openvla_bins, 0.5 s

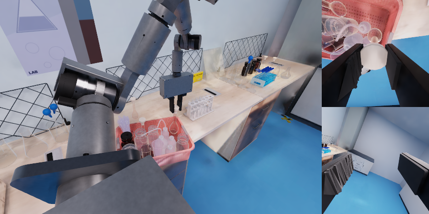R 452 147 -342, 78 -46 43, 50 4 -86, 72. L 70 6 727, 2 85 52, 89 -25 38, 30. Base. Head 55 35. Camera 665, 0 -82 -57

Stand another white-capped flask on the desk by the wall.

128 128 128 128 128 128 255 128 108 114 128 128 128 89 128 128 128 128 128
